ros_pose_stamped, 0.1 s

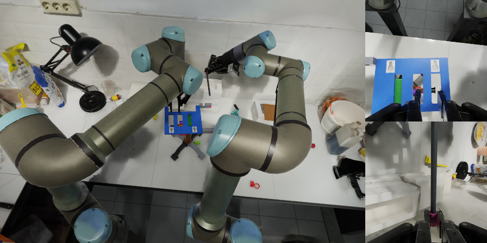R 700 -128 327, 19 67 -72, -7 74 67, 13. L 450 13 335, -25 -2 -97, -8 100 0, 27. Camera -96 -38 1053, 56 2 -83, 6 -100 2
right_pose: {position: {x: 0.7001, y: -0.1279, z: 0.3269}, orientation: {x: 0.002, y: 0.927, z: 0.361, w: 0.103}}
right_gripper: {position: 0.0126}
left_pose: {position: {x: 0.4502, y: 0.0133, z: 0.3351}, orientation: {x: 0.042, y: -0.991, z: 0.006, w: 0.126}}
left_gripper: {position: 0.0272}

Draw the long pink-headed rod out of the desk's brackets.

right_pose: {position: {x: 0.6994, y: -0.1364, z: 0.3228}, orientation: {x: 0.002, y: 0.928, z: 0.358, w: 0.106}}
right_gripper: {position: 0.0000}
left_pose: {position: {x: 0.4502, y: 0.0133, z: 0.3352}, orientation: {x: 0.042, y: -0.991, z: 0.006, w: 0.126}}
left_gripper: {position: 0.0275}
